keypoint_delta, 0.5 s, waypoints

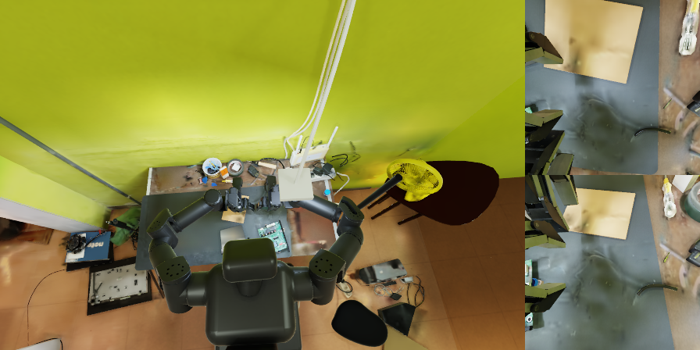R 12 1264 358, -28 96 -1, 96 28 3, 49. L -80 1273 354, 25 97 1, 97 -25 3, 62. Camera 1352, 1 92 40, 100 -1 0

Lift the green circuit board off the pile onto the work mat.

R541494459487492489493502500 L534496447501496509512498498
